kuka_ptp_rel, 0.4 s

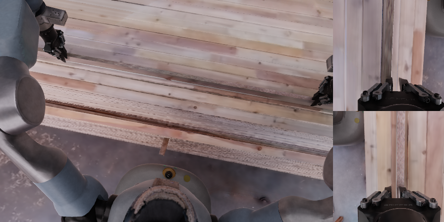R joints -91 -67 20 65 72 19 -83, 474 -458 823, -14 0 -99, 99 0 -14, 16. L joints 91 69 -16 -64 -77 -20 83, 471 460 821, -13 -1 -99, -99 -1 13, 16. Camera 140 8 1628, 25 5 -97, 19 -98 0

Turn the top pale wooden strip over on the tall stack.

R: PTP_REL {A1 -2.38, A2 0.05, A3 0.98, A4 -3.45, A5 0.82, A6 0.24, A7 -0.84}
R: GRIP(29.1)
L: PTP_REL {A1 2.29, A2 -0.09, A3 -0.92, A4 3.38, A5 -0.74, A6 -0.04, A7 0.90}
L: GRIP(29.4)
